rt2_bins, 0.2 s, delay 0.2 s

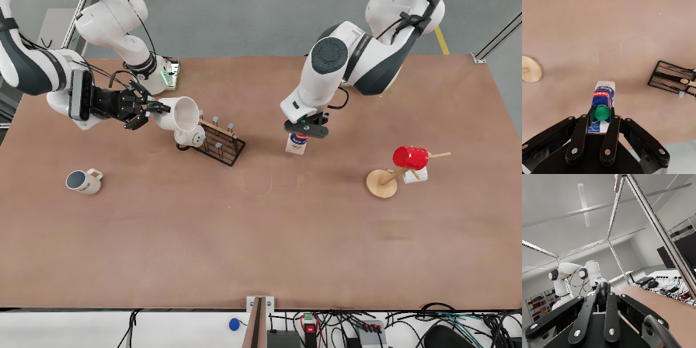R 465 -248 457, 24 95 22, 91 -14 -38, 16. L 393 161 260, -18 1 -98, -21 -98 3, 37. Camera 823 31 938, -34 -2 -94, 0 100 -2

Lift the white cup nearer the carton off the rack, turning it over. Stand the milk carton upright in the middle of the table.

0 129 128 128 128 127 129 255 132 97 119 128 128 130 254
